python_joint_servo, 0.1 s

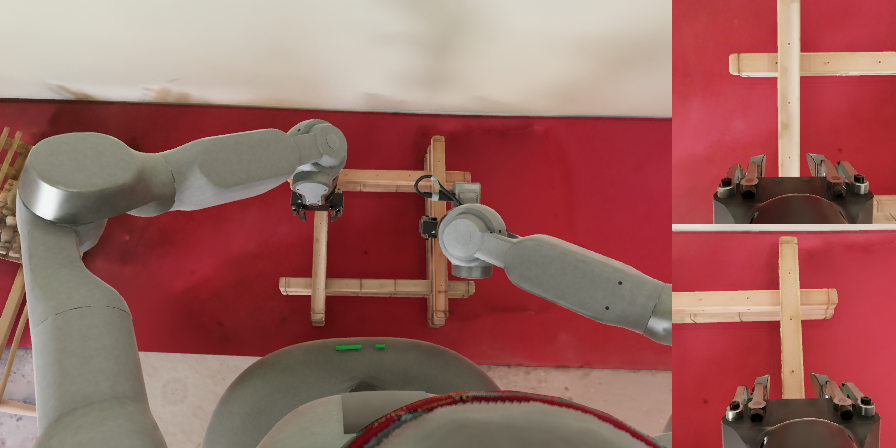R joints -17 50 -53 95 111 -19 59, 436 -146 123, 33 0 -94, 0 -100 0, 45. L joints -12 -67 86 -74 -154 26 -51, 441 87 129, -5 1 -100, 0 -100 -1, 46. Camera 114 47 1247, 27 1 -96, 2 -100 0
right.servo_j([-0.297, 0.866, -0.934, 1.665, 1.929, -0.333, 1.036])
right.gripper.move(0.045)
left.servo_j([-0.213, -1.173, 1.499, -1.288, -2.688, 0.459, -0.896])
left.gripper.move(0.046)

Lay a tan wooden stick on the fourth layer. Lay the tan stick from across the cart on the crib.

right.servo_j([-0.265, 0.778, -0.913, 1.764, 1.959, -0.379, 1.049])
right.gripper.move(0.046)
left.servo_j([-0.239, -1.054, 1.442, -1.456, -2.614, 0.430, -0.943])
left.gripper.move(0.045)
